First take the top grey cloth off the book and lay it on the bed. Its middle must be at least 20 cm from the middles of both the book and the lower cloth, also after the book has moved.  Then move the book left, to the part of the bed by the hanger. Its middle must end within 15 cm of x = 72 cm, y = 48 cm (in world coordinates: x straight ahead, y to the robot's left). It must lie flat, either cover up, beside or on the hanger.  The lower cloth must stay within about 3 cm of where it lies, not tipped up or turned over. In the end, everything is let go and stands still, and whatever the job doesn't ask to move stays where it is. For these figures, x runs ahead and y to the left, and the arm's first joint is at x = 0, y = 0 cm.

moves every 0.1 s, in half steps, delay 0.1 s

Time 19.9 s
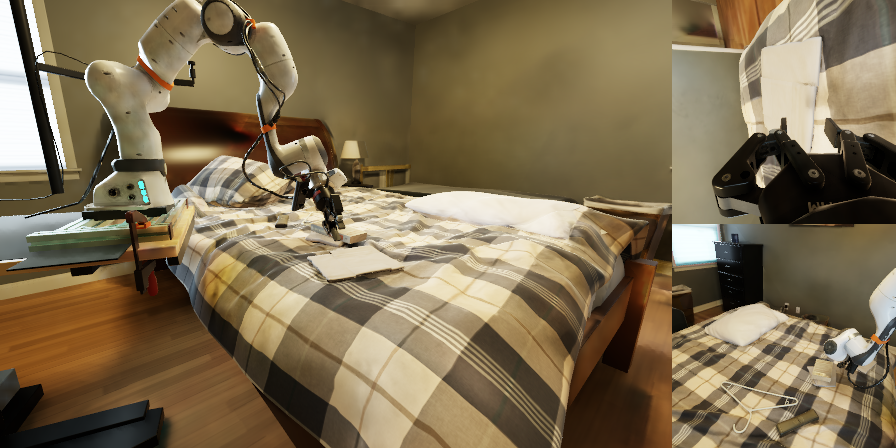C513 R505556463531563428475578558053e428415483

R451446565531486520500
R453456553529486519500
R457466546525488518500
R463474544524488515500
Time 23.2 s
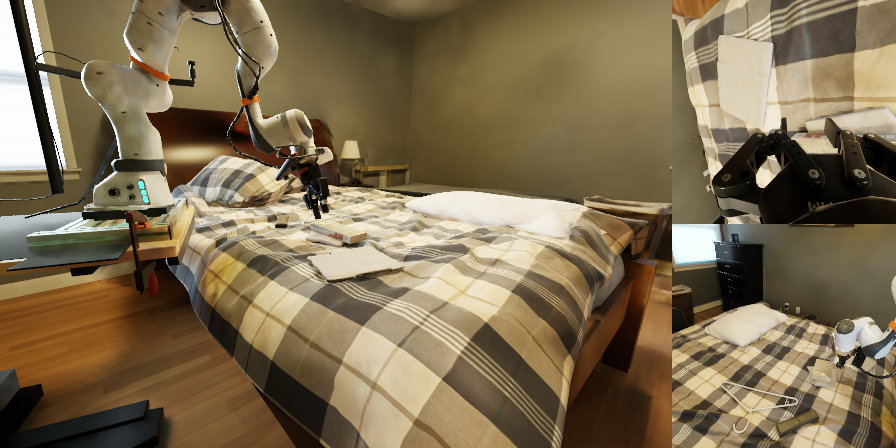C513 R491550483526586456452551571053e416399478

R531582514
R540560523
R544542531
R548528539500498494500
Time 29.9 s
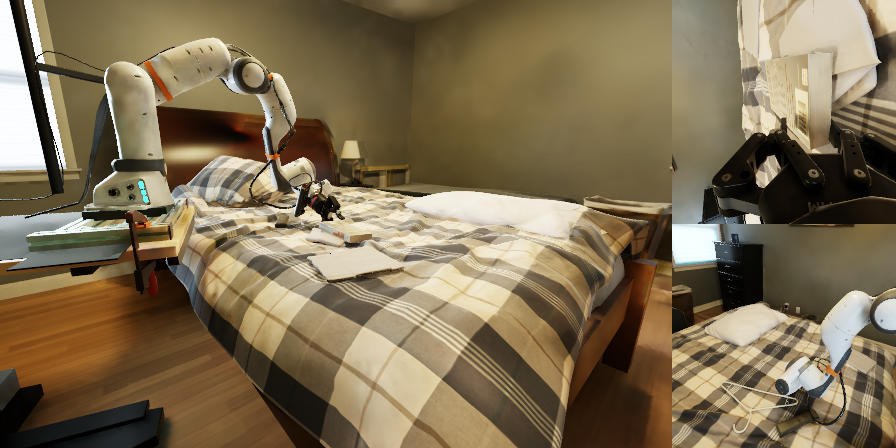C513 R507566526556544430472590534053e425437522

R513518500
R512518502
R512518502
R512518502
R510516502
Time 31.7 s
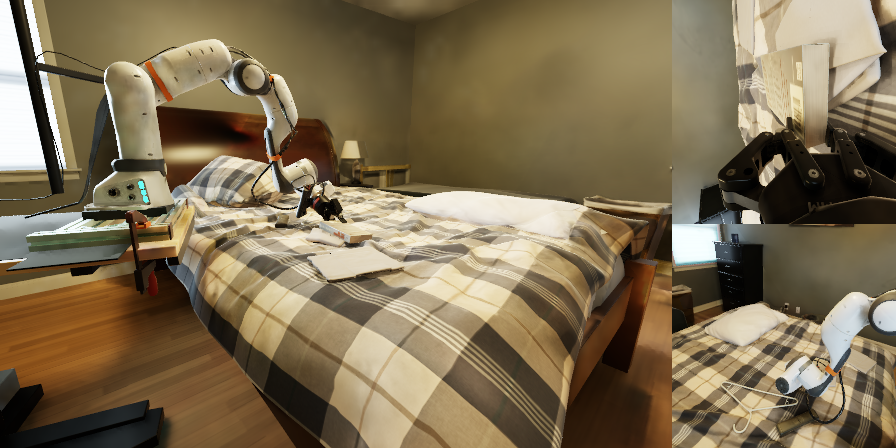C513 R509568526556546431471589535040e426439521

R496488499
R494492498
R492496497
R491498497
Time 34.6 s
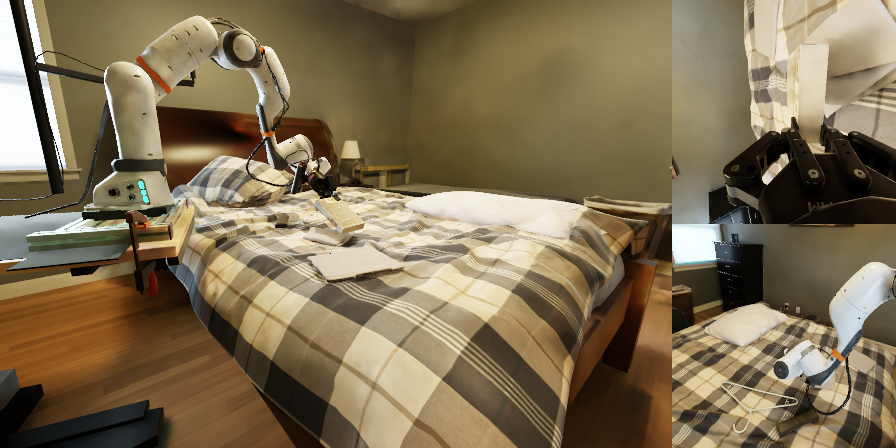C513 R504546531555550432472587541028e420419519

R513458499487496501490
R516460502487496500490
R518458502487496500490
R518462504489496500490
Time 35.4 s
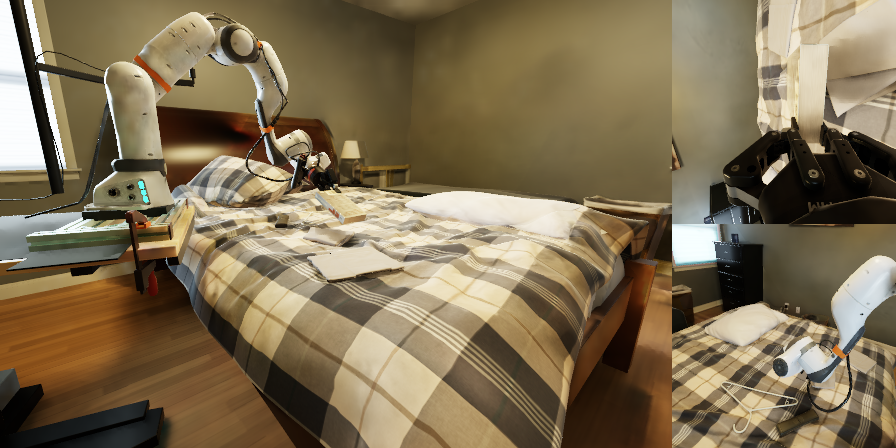C513 R505539531556546431471589535028e418416519

R503506499
R503506499
R502508501
R501508503
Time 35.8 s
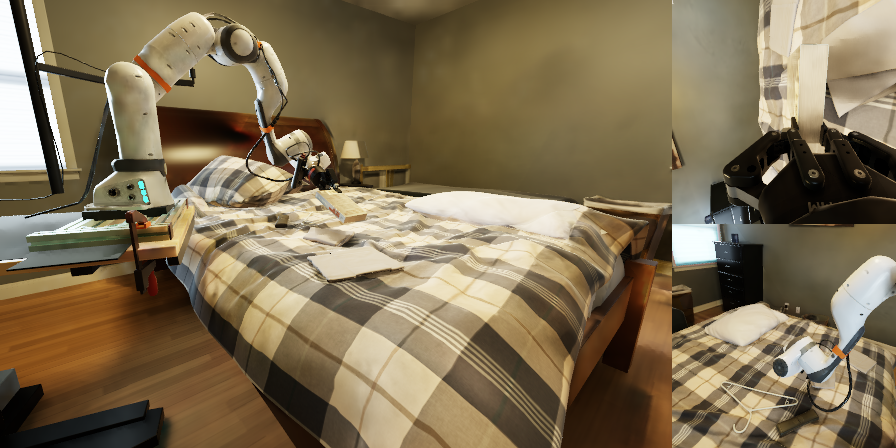C513 R505539531556545431471589535028e418416519

R501508503
R501506503
R501506503
R500504500
R500502500
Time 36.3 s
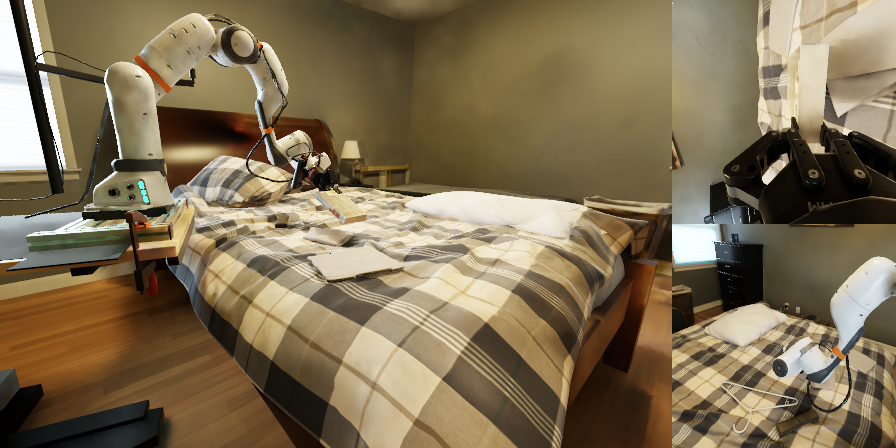C513 R505539531556545431471589535028e418416519

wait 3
R494498521502494501490
R489498541502488501490
R483498568502480501490
R478498588502474501490
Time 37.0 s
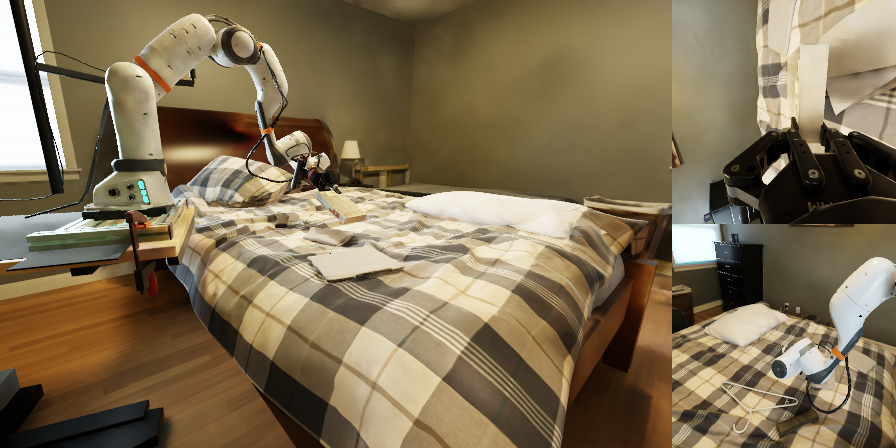C513 R504540534557546432470589535028e417416520

R479496590500470500490
R481496593499468502490
R481496593499468502490
R481498593501466503490
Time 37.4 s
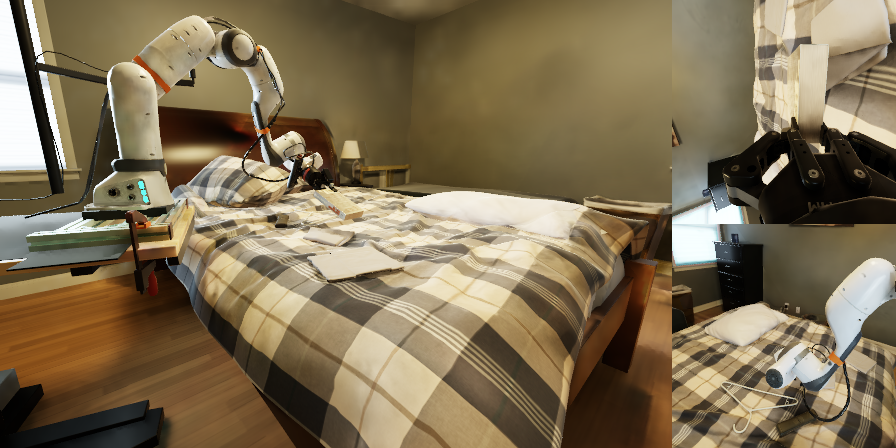C513 R501539547565546439466589531028e414416525

R486498572501472503490
R484498573501472503490
R484498577499470502490
R480498589499468502490
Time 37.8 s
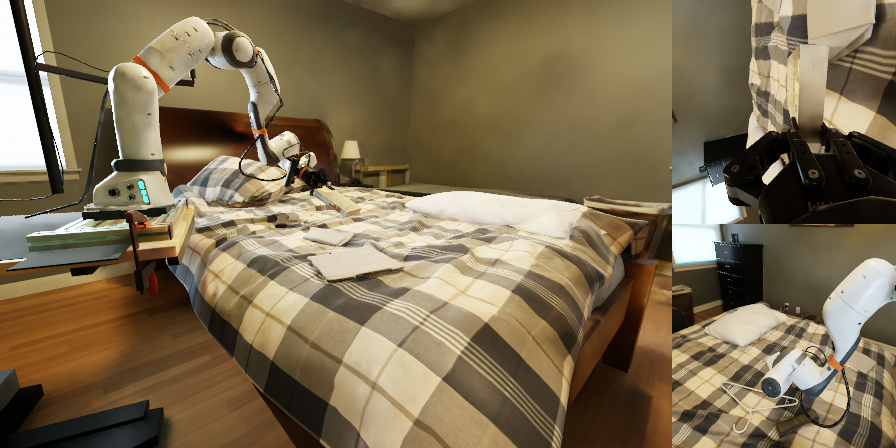C513 R498539559572546448462589527028e412416528

R484498573499472502490
R482498577499472502490
R484498584501470503490
R483498594501468503490
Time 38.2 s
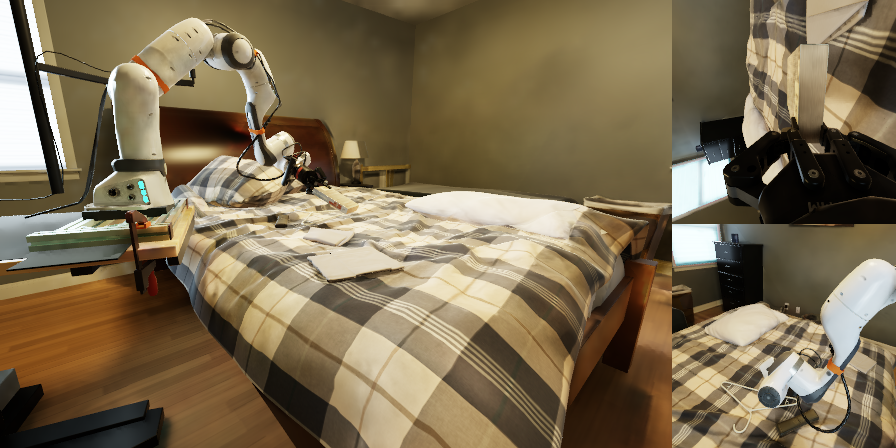C513 R494539571577547457459588522028e409416530

R489498577501474503490
R487500581499472502490
R485502586499470502490
R483504598499468502490
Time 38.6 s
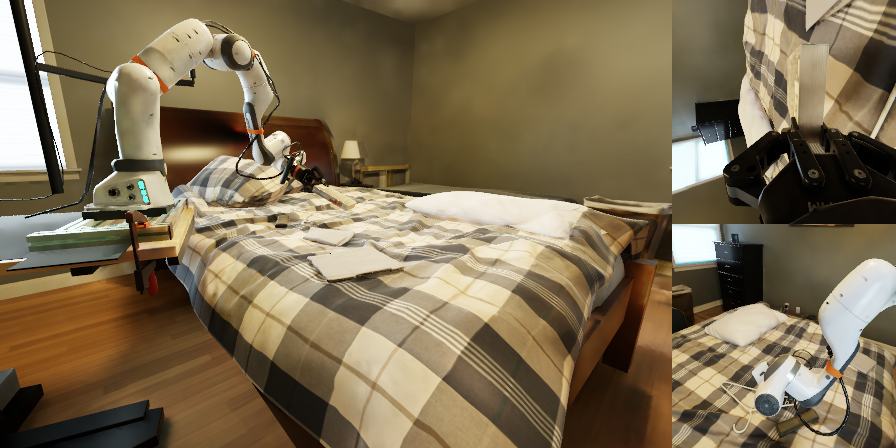C513 R492539581581547465456588518028e407416532

R485504580501474503490
R486502584501474503490
R486502589501470503490
R483502598499468502490
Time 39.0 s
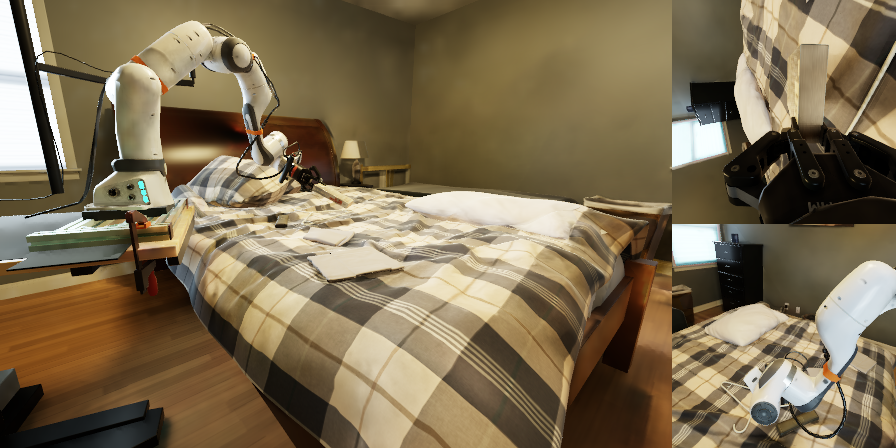C513 R488538594584548476453588512028e405418535

R487504581500474500490
R484504584500472500490
R483506592501470503490
R480504599501468503490
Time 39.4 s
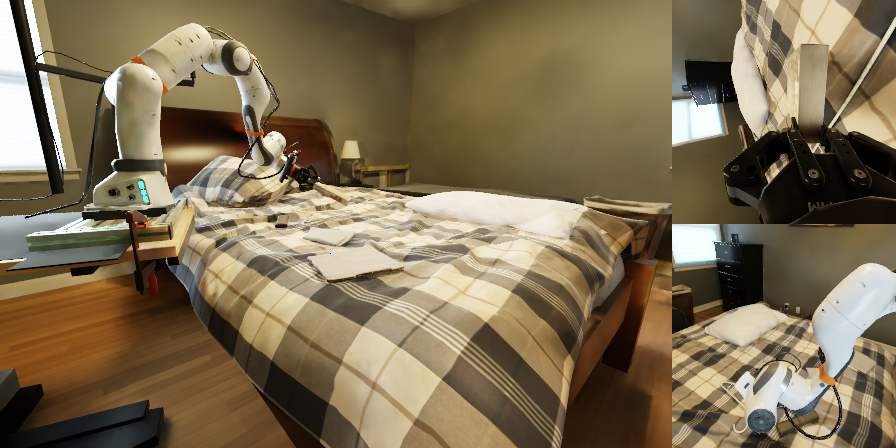C513 R485538606587548486452588506028e404419537

R485502582501474503490
R484502584499472502490
R483504592499470502490
R480504601499468502490
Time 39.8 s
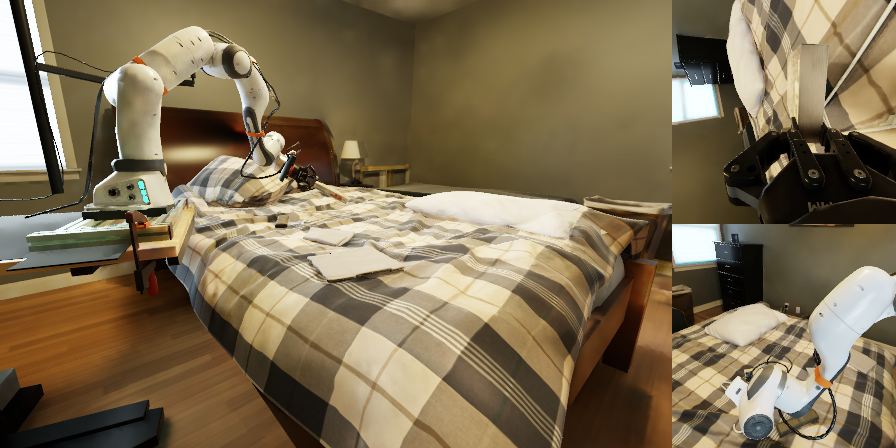C513 R483538616587549495451587501028e403421539

R484504584502474501490
R483504586502474501490
R481506591502470501490
R480504601499468502490
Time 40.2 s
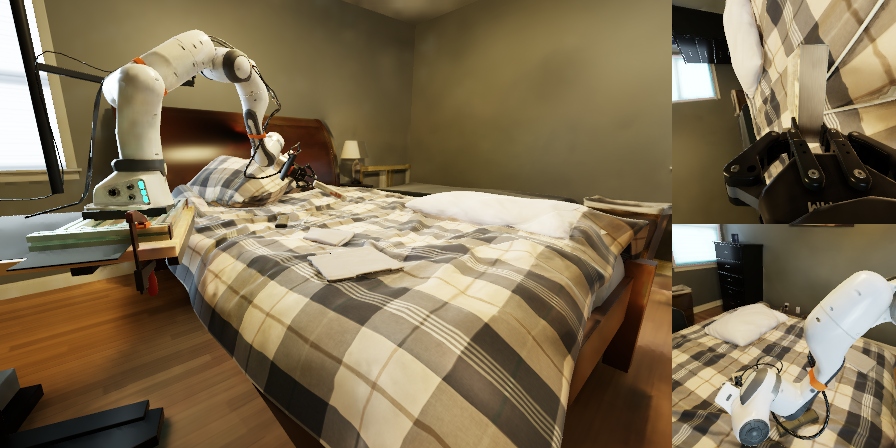C513 R479538629587549507451587495028e402424542

R484504584499474502490
R483506586499474502490
R481508591502470501490
R479510603502468501490
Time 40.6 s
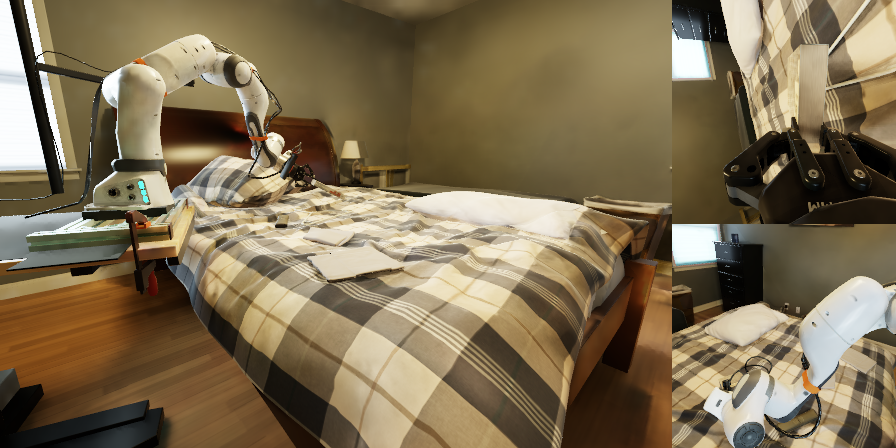C513 R476538641585550517452587489028e401427544

R485510580502474501490
R485520580502476501490
R483530586499476502490
R483534587499476502490
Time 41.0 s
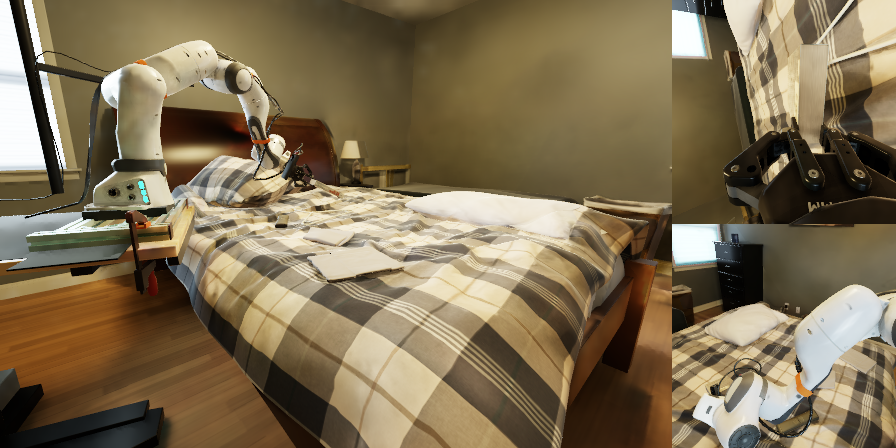C513 R473539652582550527453587484028e401433546

R484544584502480501490
R488550574502482501490
R491552565502486501490
R496542552502488501490
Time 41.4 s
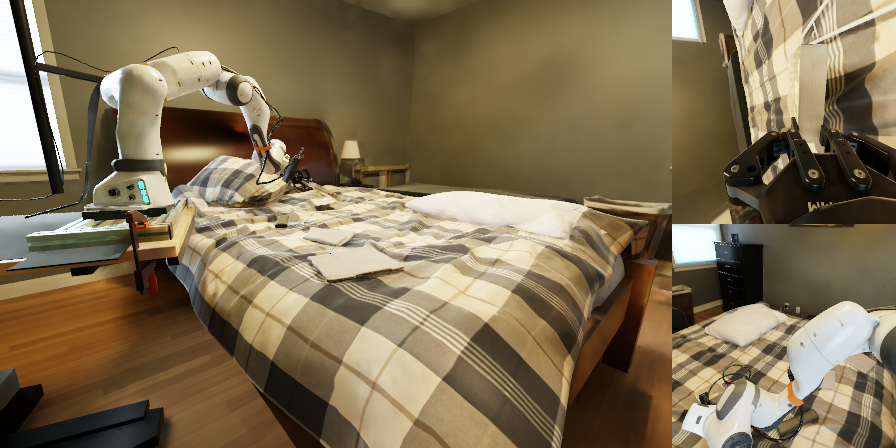C513 R470545662580551533453586479028e400442549

R499536542503490499490
R502530535503490499490
R502526529502492501490
R503524527502492501490
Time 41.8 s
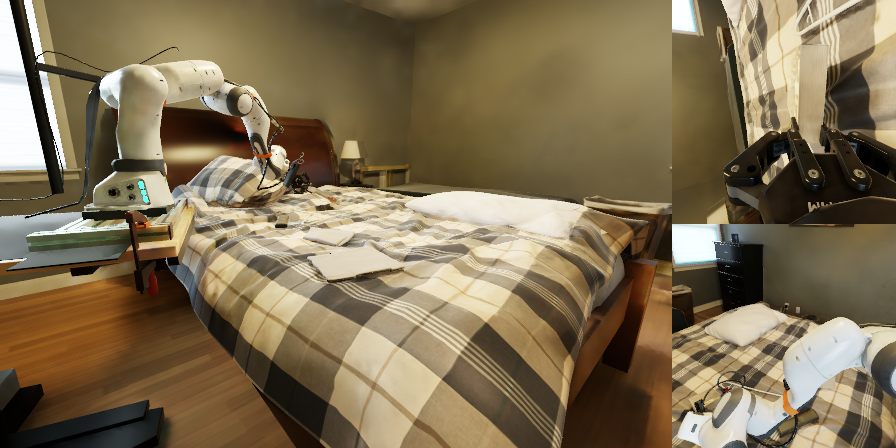C513 R469550666579551534454586478028e399450551

R502522524502492501490
R501516520502494501490
R501516515502494501490
R501516513502494501490
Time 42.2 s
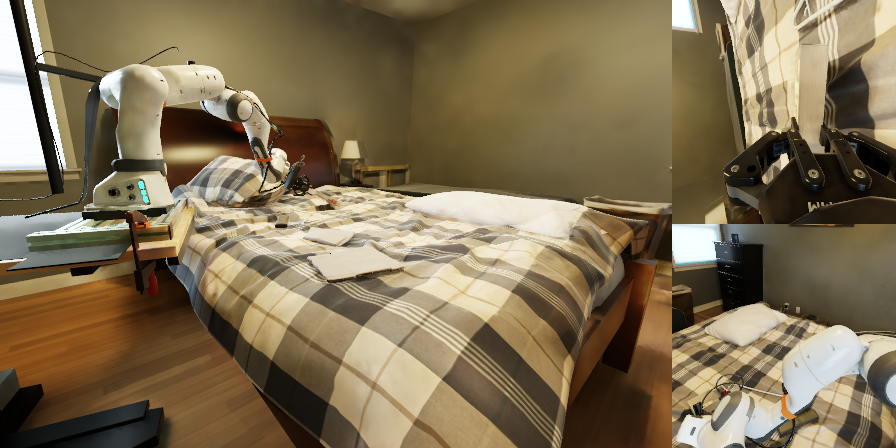C513 R469553668579551535455586478028e398455551

R500518511502494501490
R500514511502494501490
R500508511502494501490
R502504511502494501490
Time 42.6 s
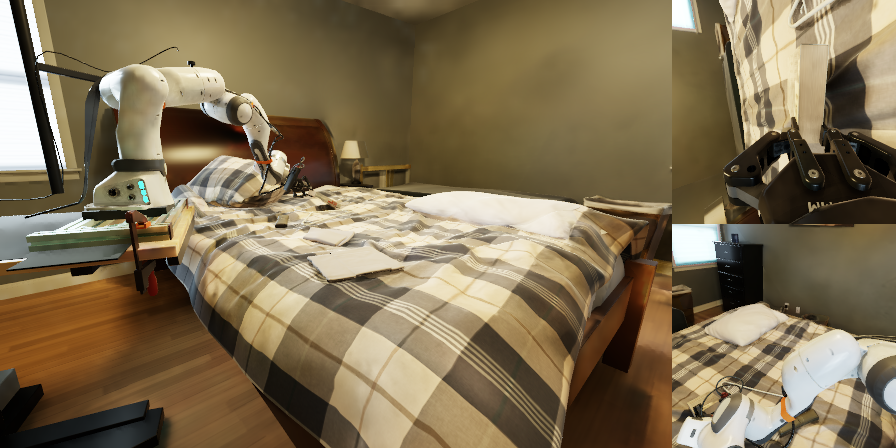C513 R469556669579551535454586478028e398457551

R503500510502494501490
R501500509502494501490
R501502509
R502502505
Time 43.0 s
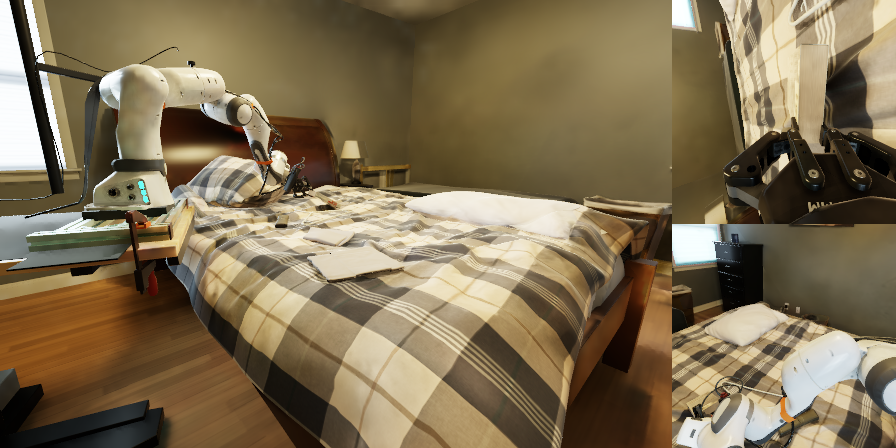C513 R469555669578550536455586478028e398458551

R504502501
R503502499
hold
hold
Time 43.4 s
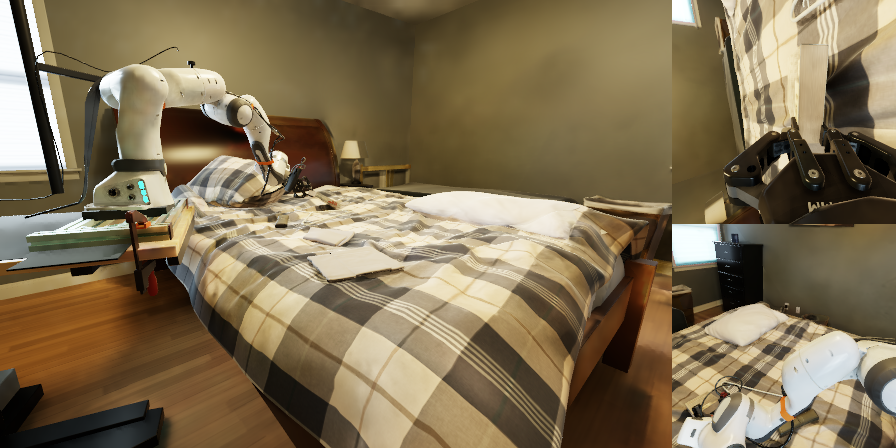C513 R469556670578550538455586477028e398459551

hold
hold
R498510499500500500514
R500518500500500500506
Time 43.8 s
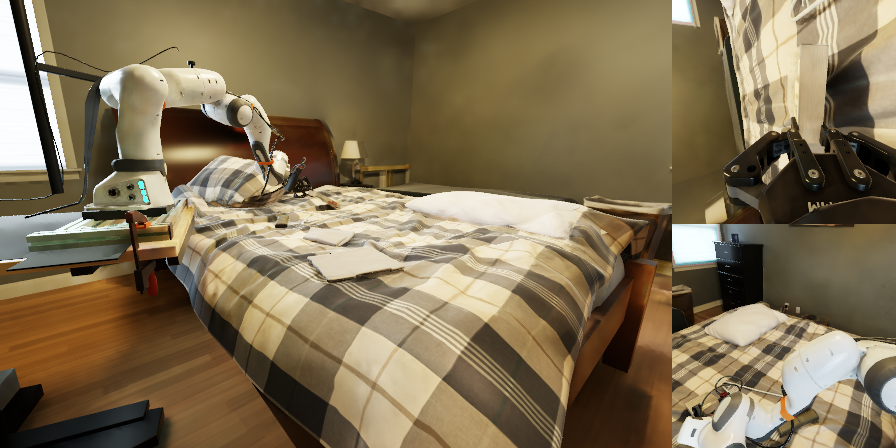C513 R469556670577551538455586477028e398459551

R500530500500500500516
R500540500500500500510
R500546500500502500512
R499550502
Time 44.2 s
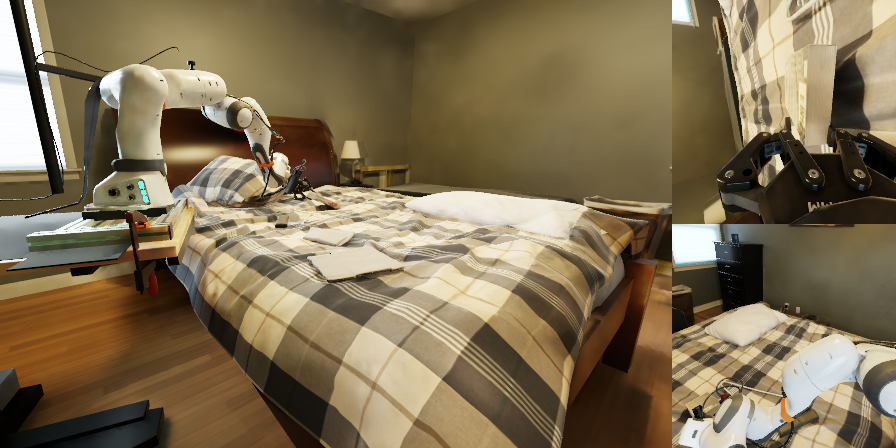C513 R470559670577551538454586477044e398462551

R497544503
R493538502
R487522500
R482510498
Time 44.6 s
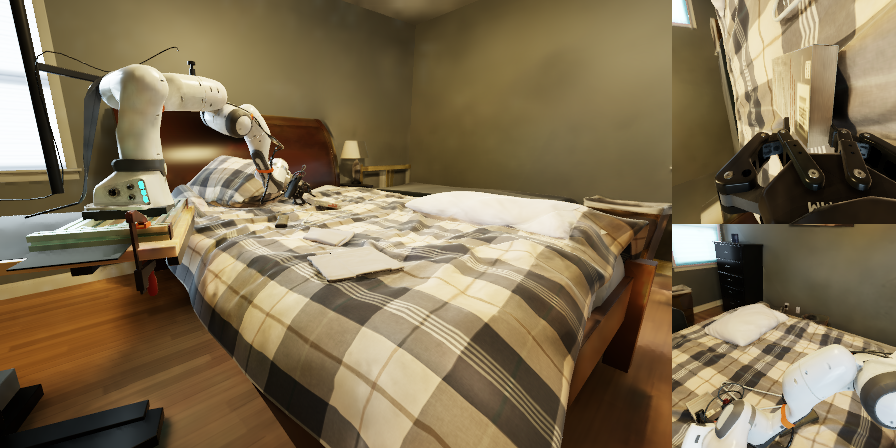C513 R469565669577551537454586478047e397468551

R470500493
R461496485
R448484474
R443468464
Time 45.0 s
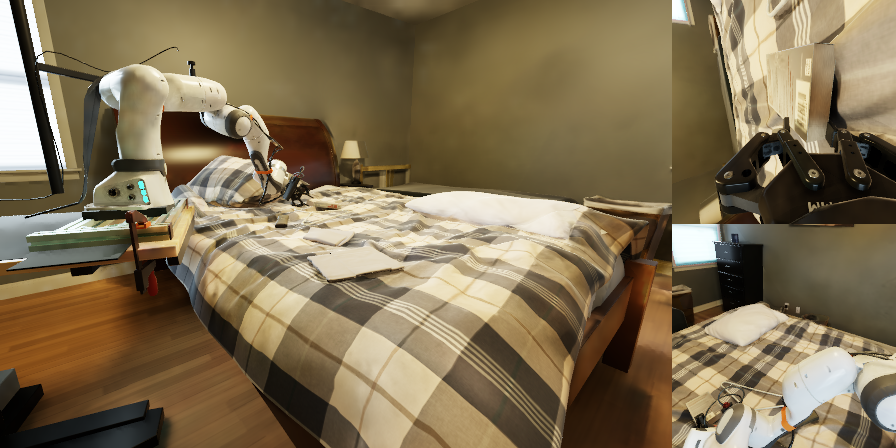C513 R466567669577551538454586477047e396467551

R445430458500502496511
R449400453500504496511
R459376449499504497528
R469362444497504497520
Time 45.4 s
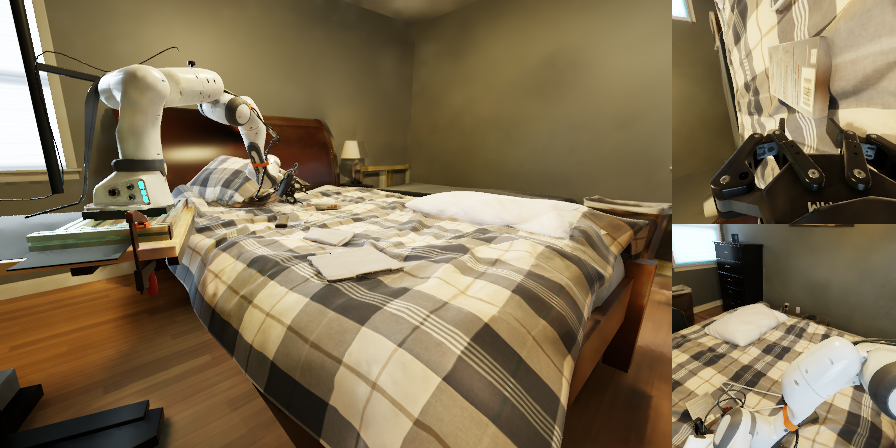C513 R457560670576551540454586478058e395455553

R480376439496506499530
R486398435496508499522
R492440435496510500514
R495474438496510500505
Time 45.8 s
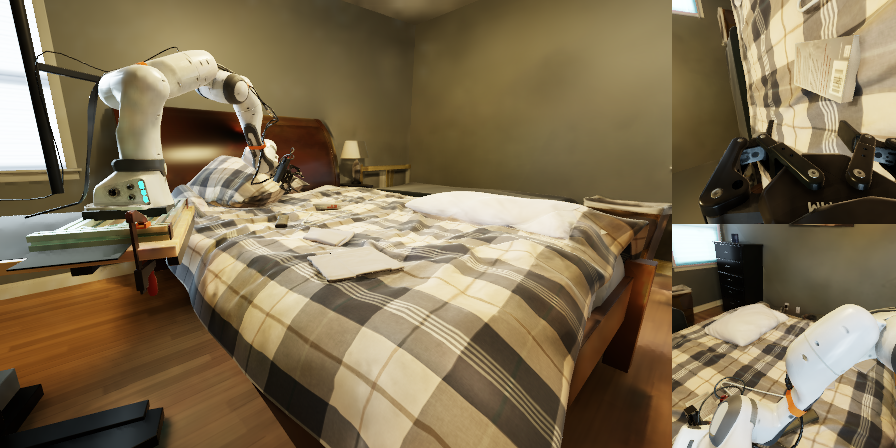C513 R454542669576549542456587477086e395438551

R499496444495510502500
R501504451496510500500
R503504456497510501500
R504500461497510501500
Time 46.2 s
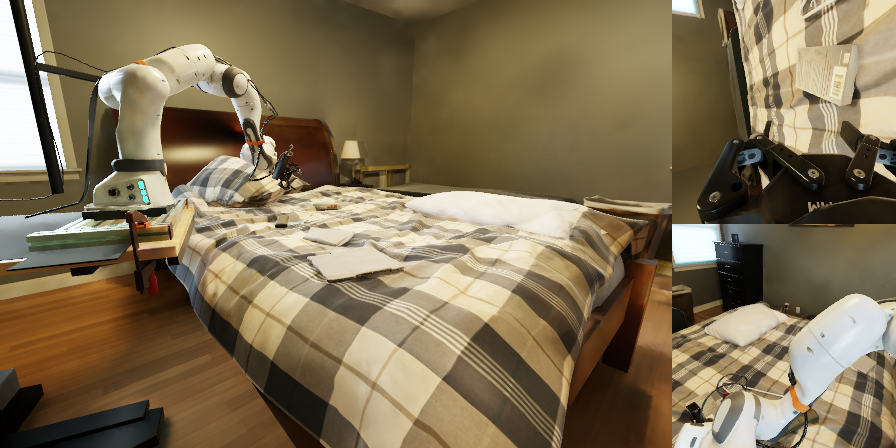C513 R454540667576550541456587476088e394433550

R501498468497508501500
R496498477
R494500487
R493502495
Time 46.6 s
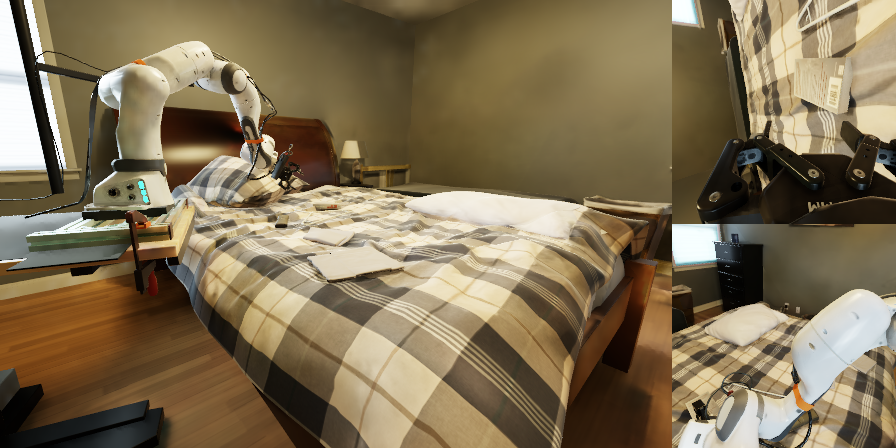C513 R454539662577551538455586477088e394431549

R496504500
R499504504
R500502506
R502502505
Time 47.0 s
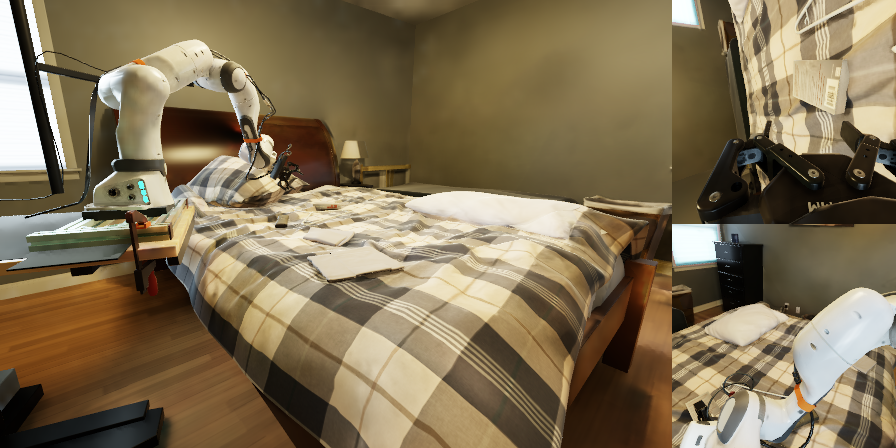C513 R453539661578551537455586477088e393430549

R502502505
R502502505
R502502505
R502502505
R502502505
R502502505
R500502504
R500504504
R500504504
R500506504
R499506502
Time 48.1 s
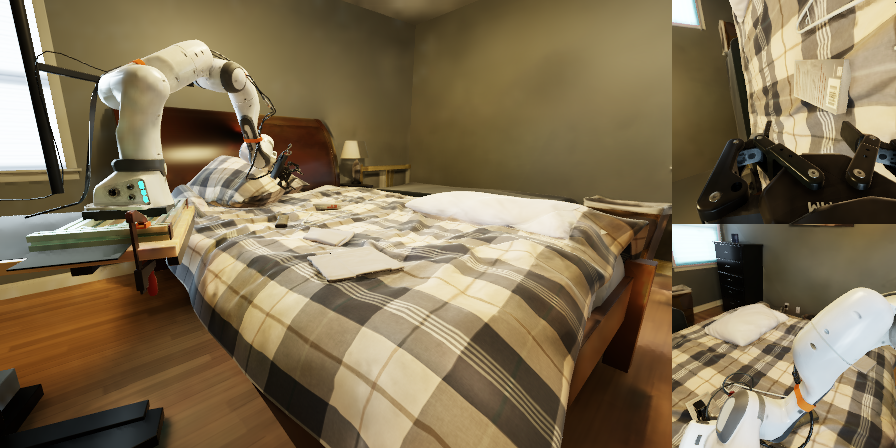C513 R454539662578550537455586478088e393430549

R499504502
hold
hold
hold
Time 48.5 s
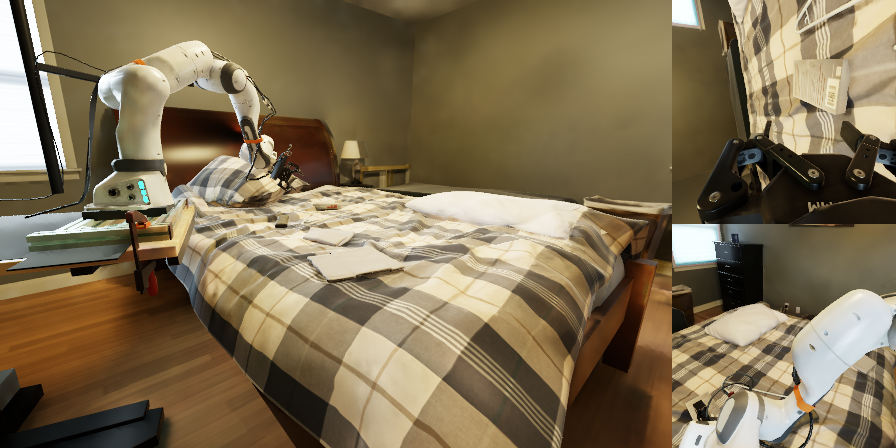C513 R454540662578550537455586478088e393431550

hold
hold
hold
hold
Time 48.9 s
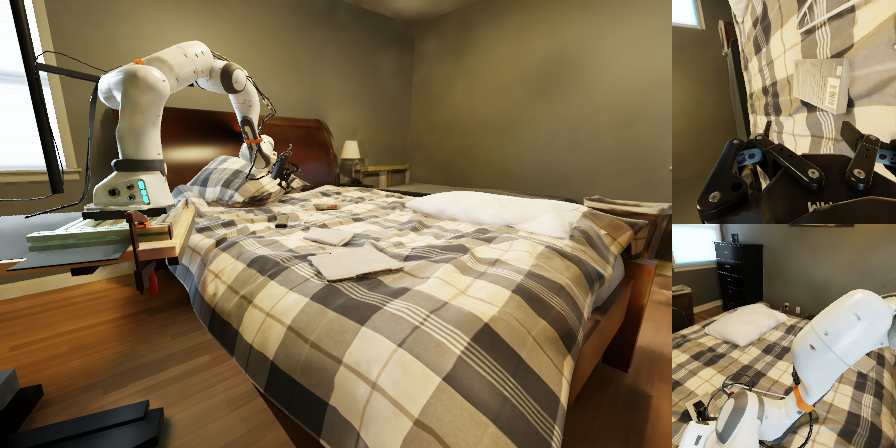C513 R454540662578550537455586478088e393431550

hold
hold
hold
hold
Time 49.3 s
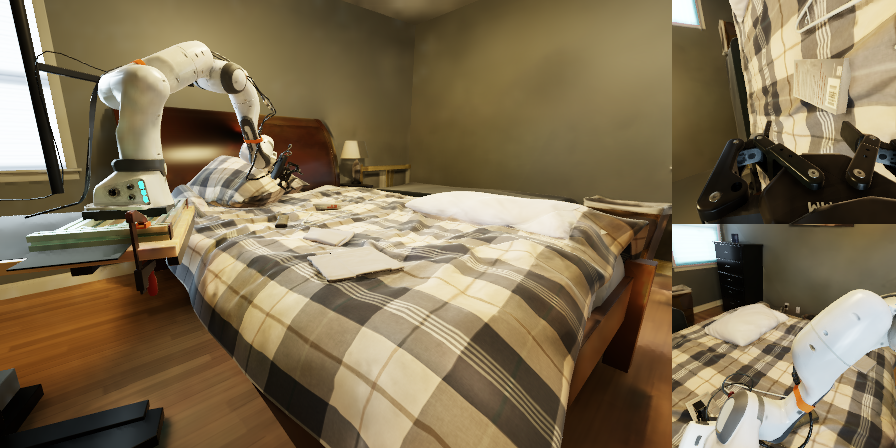C513 R454540662578550537455586477088e393431550

hold
hold
hold
hold
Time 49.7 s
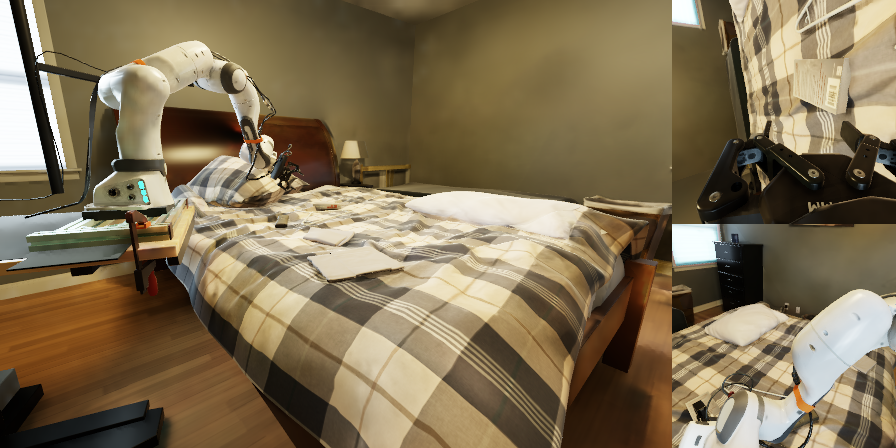C513 R454540662578550538455586477088e393431550

done
